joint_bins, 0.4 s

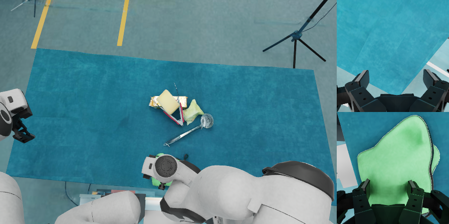R joints 57 1 5 -166 1 167 -60, 158 53 42, 0 0 -100, 97 -23 0, 54. L joints 22 -25 23 -141 11 117 50, 287 553 297, 1 0 -100, -84 -54 0, 85. Camera 80 53 1109, 33 0 -94, 4 -100 1

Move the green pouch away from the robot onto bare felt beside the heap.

128 109 129 129 130 107 128 42 128 128 128 128 128 128 128 255
